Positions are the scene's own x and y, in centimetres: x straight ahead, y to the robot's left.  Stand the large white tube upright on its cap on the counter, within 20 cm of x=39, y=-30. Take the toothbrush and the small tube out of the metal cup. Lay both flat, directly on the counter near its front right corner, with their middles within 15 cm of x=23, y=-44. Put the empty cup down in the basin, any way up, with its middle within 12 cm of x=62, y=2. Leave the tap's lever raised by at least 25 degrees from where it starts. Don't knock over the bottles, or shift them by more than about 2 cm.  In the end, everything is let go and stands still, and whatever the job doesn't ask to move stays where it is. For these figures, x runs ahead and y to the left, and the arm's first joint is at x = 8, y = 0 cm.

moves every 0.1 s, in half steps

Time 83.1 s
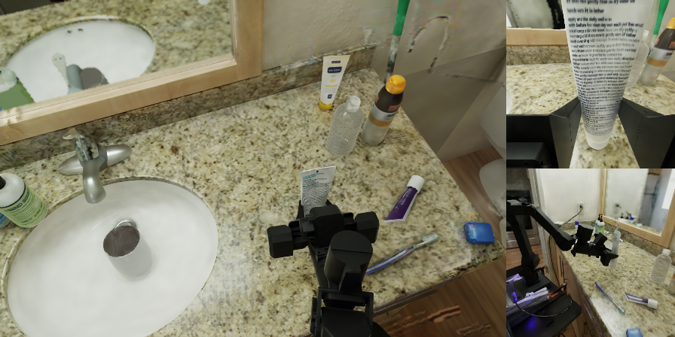C559 R525667333487528595599497514037

R506512502507508510500
R504506502504504506500
R502506500
R500510500
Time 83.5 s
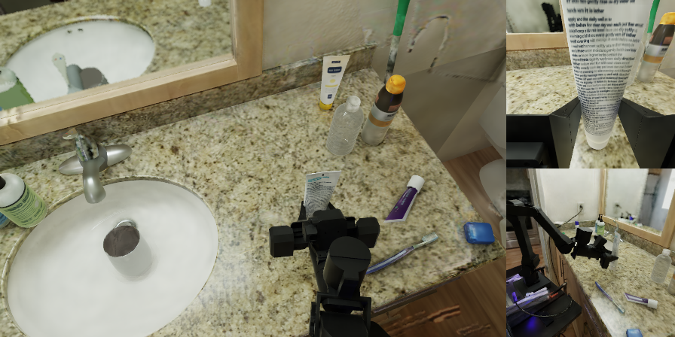C559 R526669333490526596599500511037

R500510500
R500508500
R500510500
R500510502
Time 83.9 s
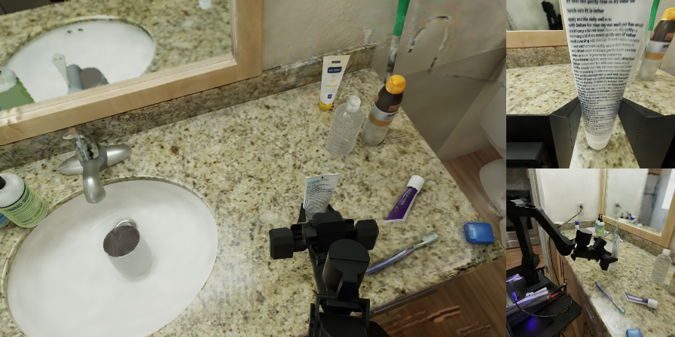C559 R526671333489526596599500511037

R498508502
R498506500
R500506500
R502504500
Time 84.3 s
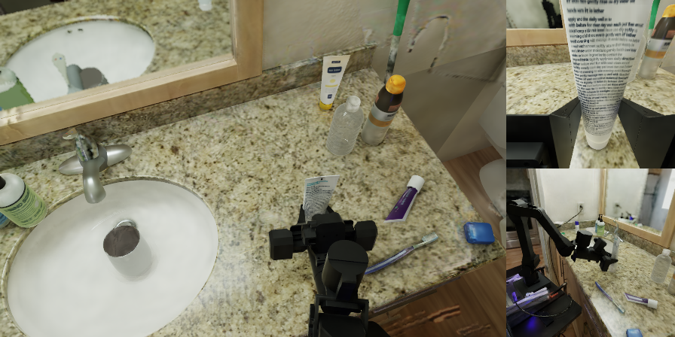C559 R526672333489526596599500511037

R500506500
R498510500
R498510500
R500508500
